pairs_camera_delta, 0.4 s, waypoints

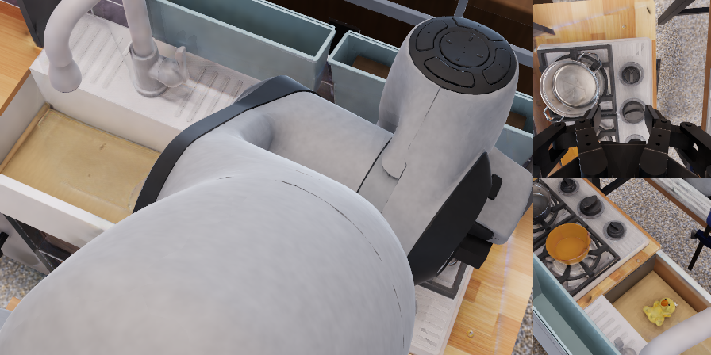R 129 65 778, 1 44 90, -48 79 -38, 51. Camera 859, 0 -43 -90

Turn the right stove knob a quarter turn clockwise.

position x=-25 y=-30 z=-23 rotation rx=+0.9 ry=-0.6 rz=+0.2 grip=+34
